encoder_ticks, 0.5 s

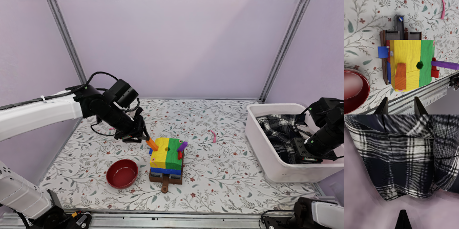R joints -8 58 56 -78 -1 -2, 167 -421 160, 18 -2 -98, -11 -99 0, 0. L joints -44 85 76 -54 13 -46, 227 125 198, 18 -47 -87, -8 -88 46, 34. Camera -172 9 649, 77 2 -64, 2 -100 -1
1951,2711,2683,1157,2041,2024,0,1550,3012,2914,1431,2191,1521,34

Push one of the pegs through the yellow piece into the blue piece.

1940,2666,2659,1102,2040,2014,0,1550,3012,2914,1431,2191,1521,34
